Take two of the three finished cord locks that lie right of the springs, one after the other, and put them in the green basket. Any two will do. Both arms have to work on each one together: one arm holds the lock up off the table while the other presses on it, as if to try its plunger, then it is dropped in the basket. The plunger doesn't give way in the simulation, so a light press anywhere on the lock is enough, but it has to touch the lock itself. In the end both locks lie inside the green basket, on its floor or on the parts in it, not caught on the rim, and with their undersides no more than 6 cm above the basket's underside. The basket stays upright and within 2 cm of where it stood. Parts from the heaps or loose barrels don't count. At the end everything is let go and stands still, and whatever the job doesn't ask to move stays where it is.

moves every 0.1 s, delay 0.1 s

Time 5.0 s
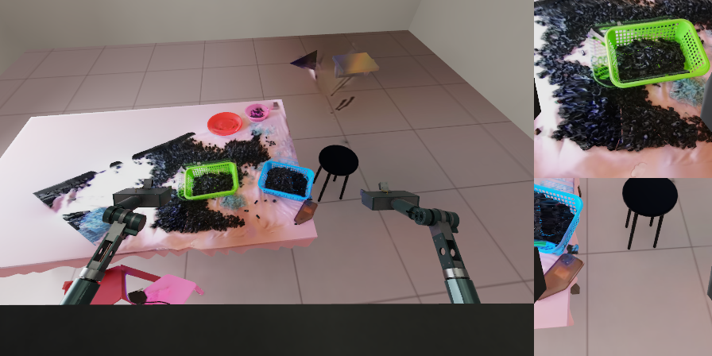C554 R606694374500570572600497502080e612646236 L398691374498568573600502501080e396646235 E500554

B520500493
B519500493
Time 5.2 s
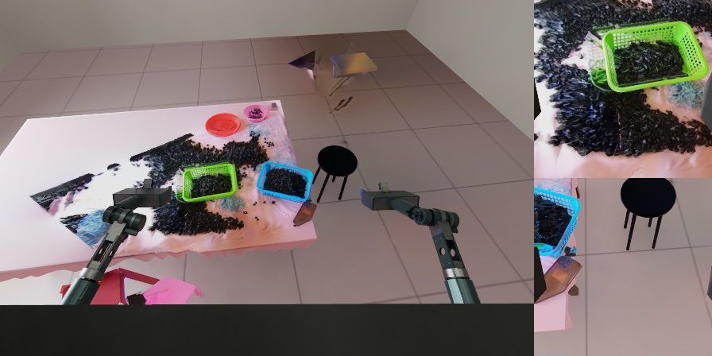C554 R606694374500570572600497502080e612646236 L398691374498568573600502501080e396646235 E500554

B519500493
B519500493
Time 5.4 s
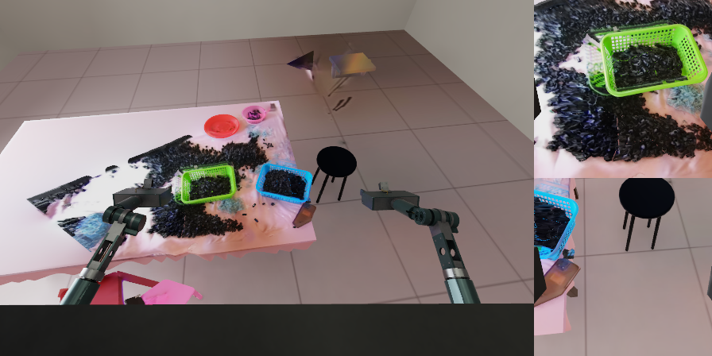C554 R606694374500570572600497502080e612646236 L398691374498568573600502501080e396646235 E500554

B519500493
B519500492
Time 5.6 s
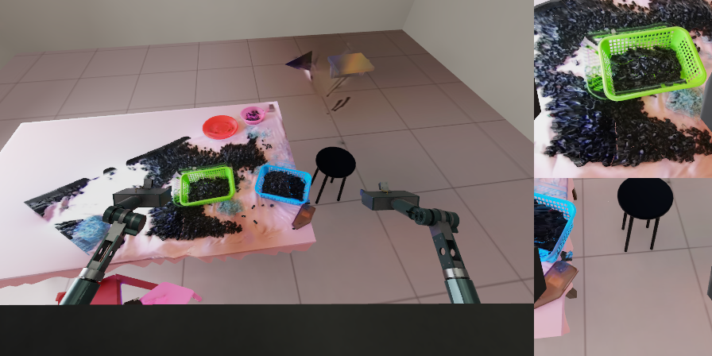C554 R606694374500570572600497502080e612646236 L398691374498568573600502501080e396646235 E500554

B519500492
B519500492
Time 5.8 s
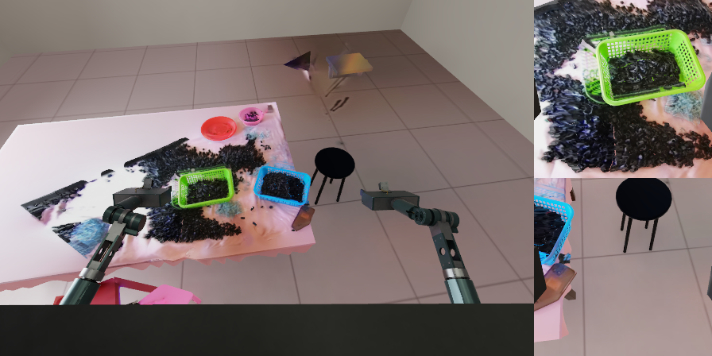C554 R606694374500570572600497502080e612646236 L398691374498568573600502501080e396646235 E500554

B519500493
B519500493
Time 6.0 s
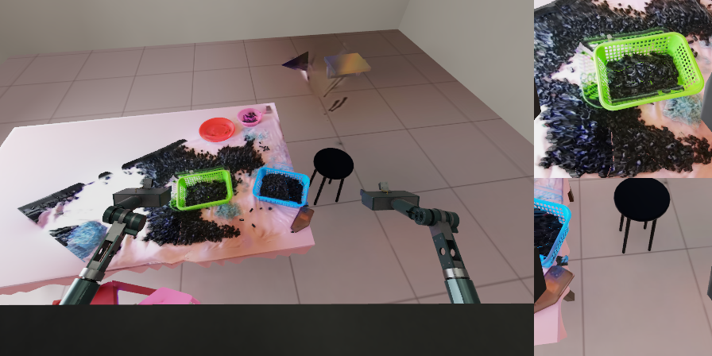C554 R606694374500570572600497502080e612646236 L398691374498568573600502501080e396646235 E500554

B519500493
B519500493
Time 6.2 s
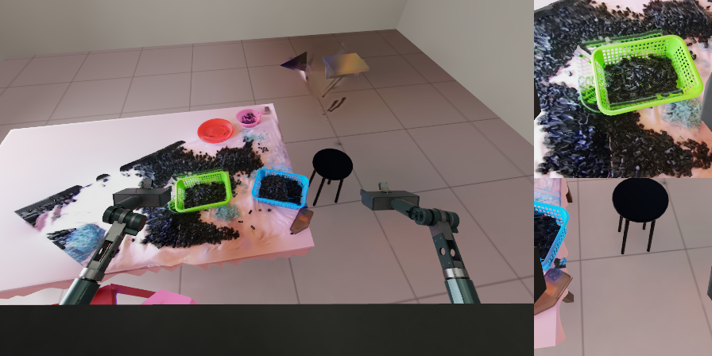C554 R606694374500569572600497502080e612646236 L398691374498568573600502501080e396646235 E500554

B519500493
B519500492
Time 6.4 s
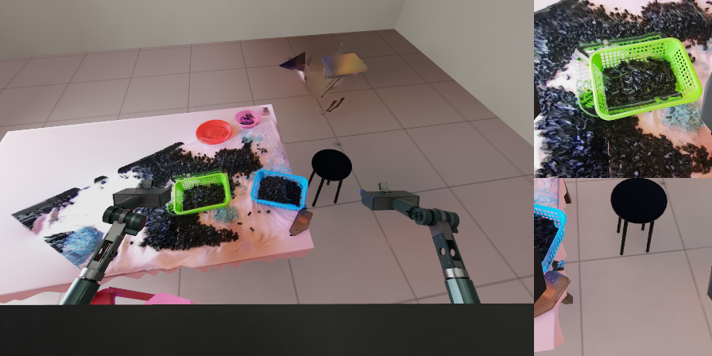C554 R606694374500569572600497502080e612646236 L398691374498568573600502501080e396646235 E500554

B519500492
B520500492
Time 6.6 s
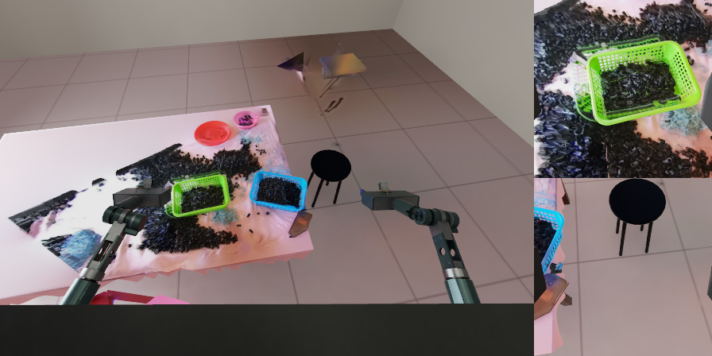C554 R606694374500569572600497502080e612646236 L398691374498568573600502501080e396646235 E500554

B520500493
B520500493
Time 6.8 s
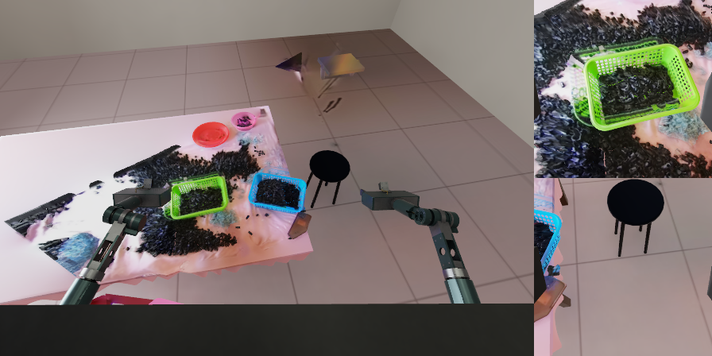C554 R606694374500570572600497502080e612646236 L398691374498568573600502501080e396646235 E500554

B519500493
B519500493
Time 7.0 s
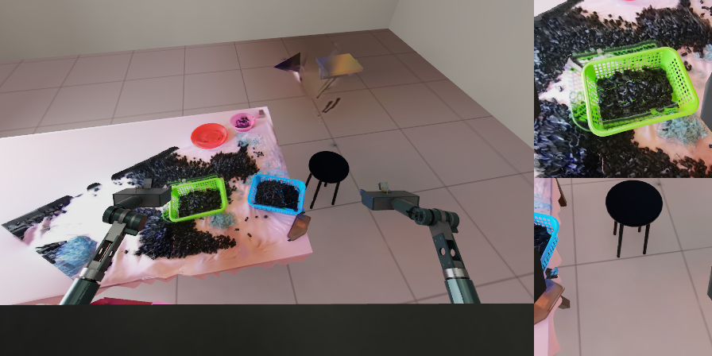C554 R606694374500570572600497502080e612646236 L398691374498568573600502501080e396646235 E500554

B519500493
B519500493
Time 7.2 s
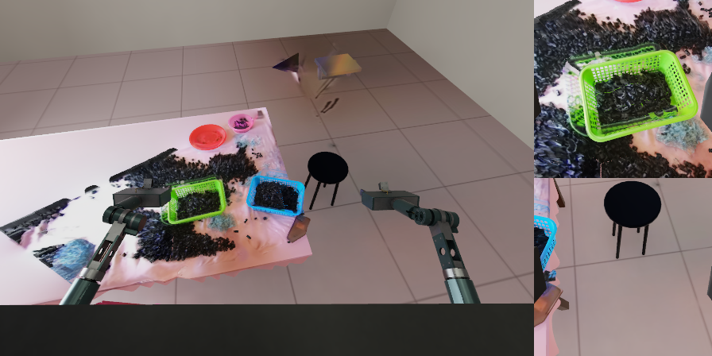C554 R606694374500569572600497502080e612646236 L398691374498568573600502501080e396646235 E500554

B519500492
B519500492
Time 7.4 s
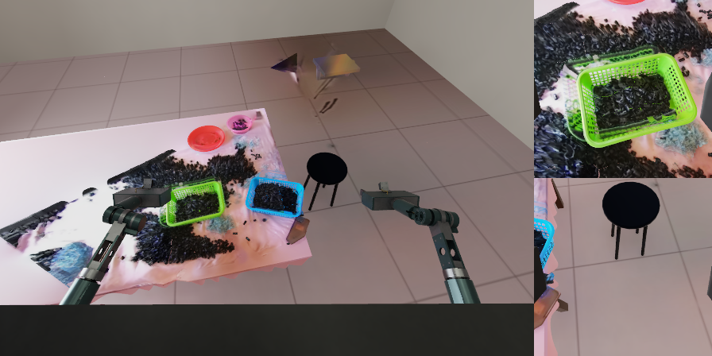C554 R606694374500569572600497502080e612646236 L398691374498568573600502501080e396646235 E500554

B519500492
B519500493
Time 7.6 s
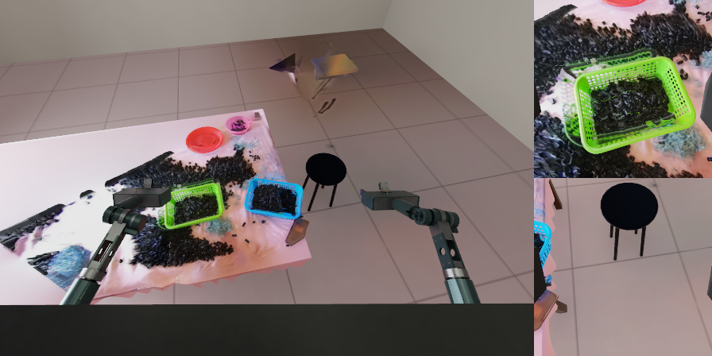C554 R606694374500569572600497502080e612646236 L398691374498568573600502501080e396646235 E500554

B519500493
B519500493
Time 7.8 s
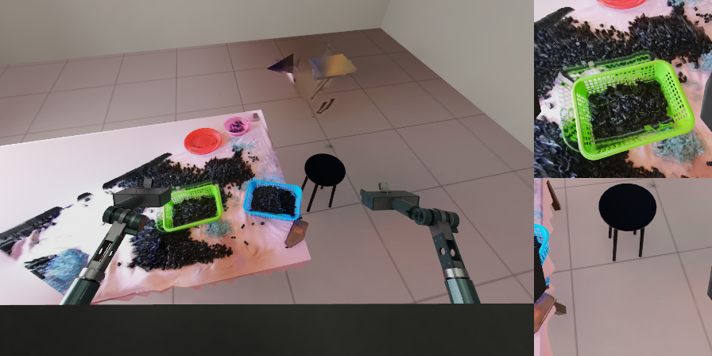C554 R606694374500569572600497502080e612646236 L398691374498568573600502501080e396646235 E500554

B515500495
B510500497
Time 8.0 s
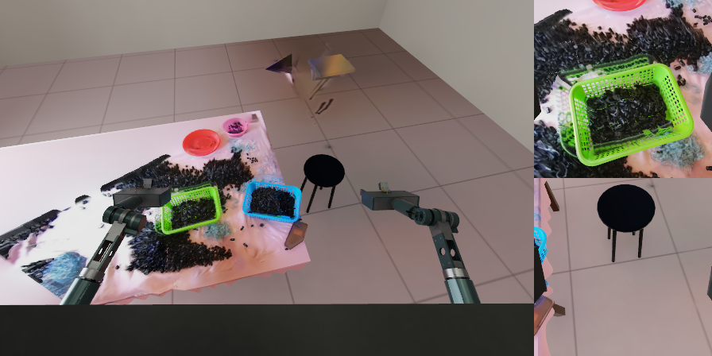C554 R606694374500569572600497502080e612646236 L398691374498568573600502501080e396646235 E500554

B505500498
hold
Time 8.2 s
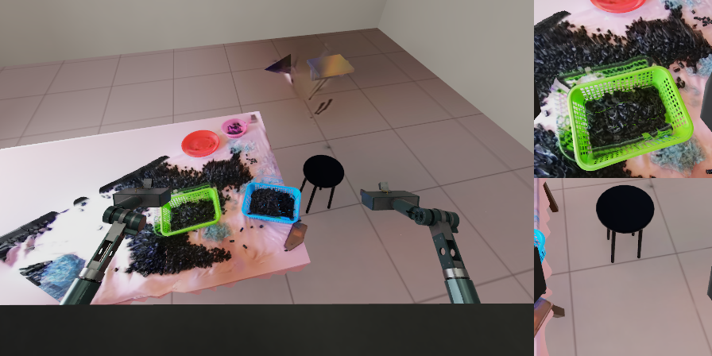C554 R606694374500569572600497502080e612646236 L398691374498568573600502501080e396646235 E500554

hold
hold
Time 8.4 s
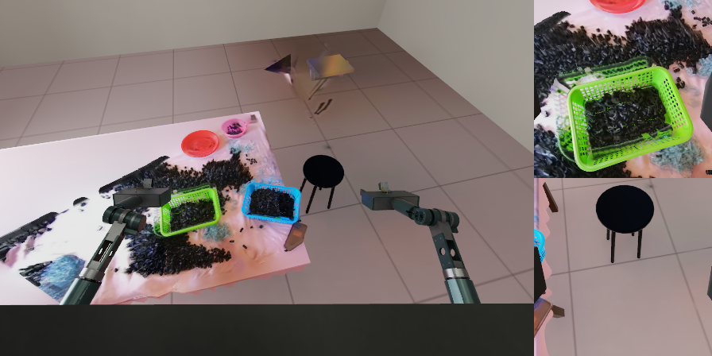C554 R606694374500569572600497502080e612646236 L398691374498568573600502501080e396647235 E500554

R500507500e500507500 L500507500e500507500
R500514500e500514500 L500514500e500514500
R500517500e500517500 L501518500e500517500
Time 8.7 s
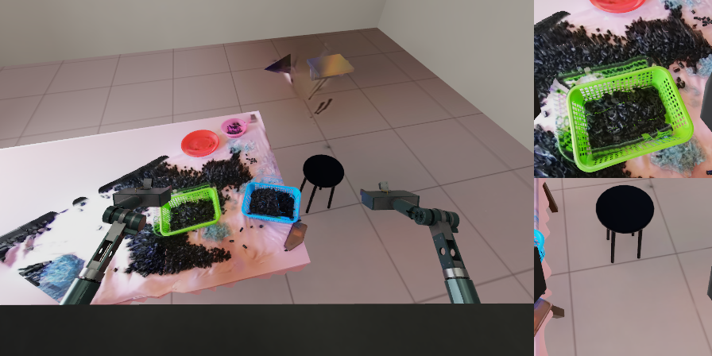C554 R606694374500569572600497502080e612646236 L398691374498568574600502501080e396646235 E500554

R501517500e500517500 L501518500e500517500
R501517499e500518499 L500517500e500518500
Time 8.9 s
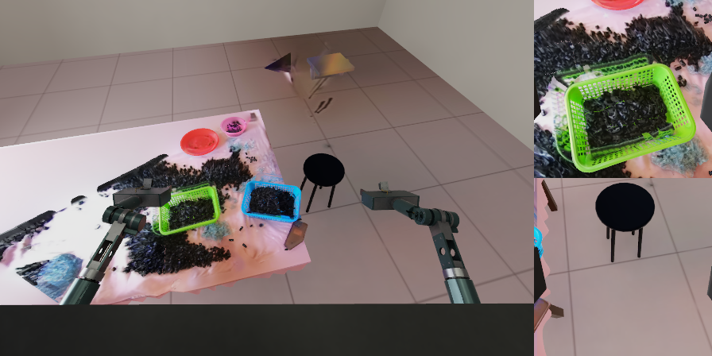C554 R606694374500569572600497502080e612646236 L398691374498568574600502501080e396647235 E500554

R500518499e500518499 L500517500e500518500
R500518500e500517500 L500518501e500517500
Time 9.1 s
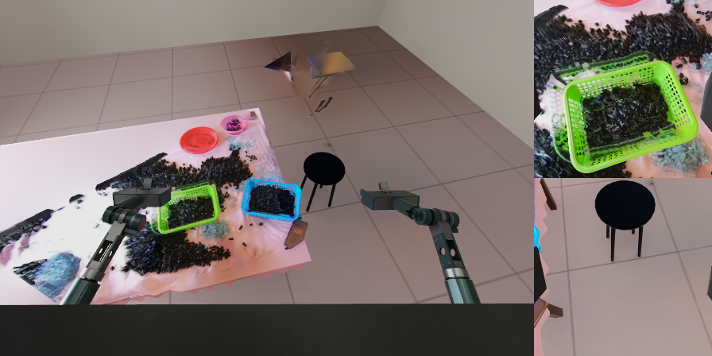C554 R606694374500569572600497502080e612646236 L398691374498568574600502501080e396646235 E500554

R500517500e500517500 L500517501e500517501
R500517500e500517500 L500517500e500517500
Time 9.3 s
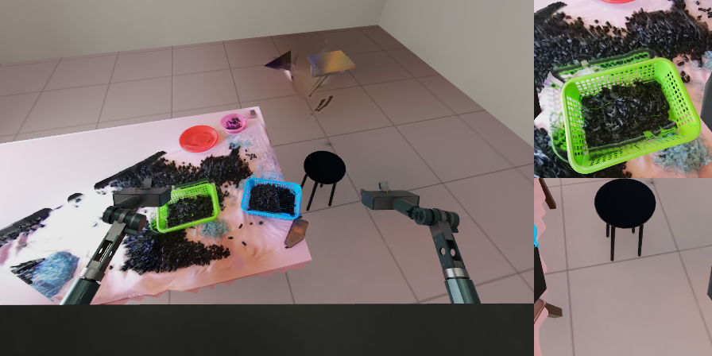C554 R606694374500569572600497502080e612646236 L398691375498568574600502501080e396646235 E500554

R500518500e500517500 L500517500e500517500
R500518500e500518500 L501517500e500518500
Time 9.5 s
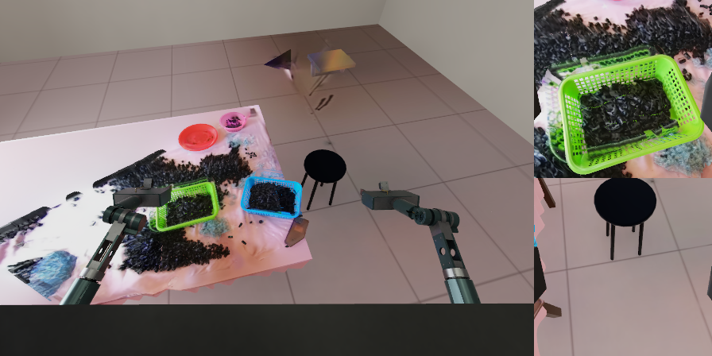C554 R606694374500569572600497502080e612646236 L398691375498568574600502501080e396647235 E500554

R500517500e500518500 L500518500e500518500
R500517500e500517500 L500518500e500517500
